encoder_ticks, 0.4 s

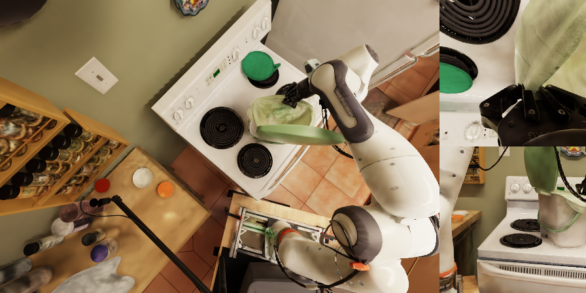R joints -5 20 18 -91 23 108 -85, 622 220 167, -13 43 -89, -99 0 14, 5. Camera 214 414 897, 18 4 -98, 25 -97 0
1991,2276,2249,1018,2306,3279,1084,5

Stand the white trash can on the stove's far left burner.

2011,2120,2249,850,2359,3406,1303,0
